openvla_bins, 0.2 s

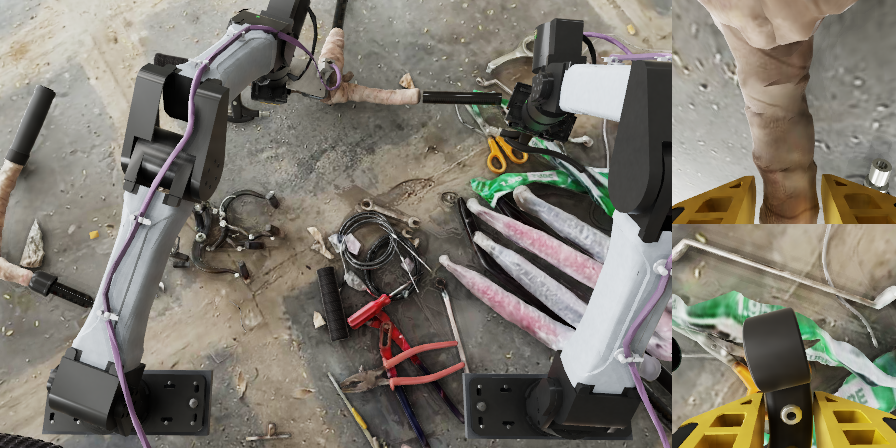R 331 -173 884, 21 -2 98, 91 37 -19, 21. L -115 -259 963, -11 -3 99, -11 99 2, 29. Camera 921, 0 -25 -97

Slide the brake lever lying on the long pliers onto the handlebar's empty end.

125 132 137 127 128 129 0 128 128 128 128 128 128 0
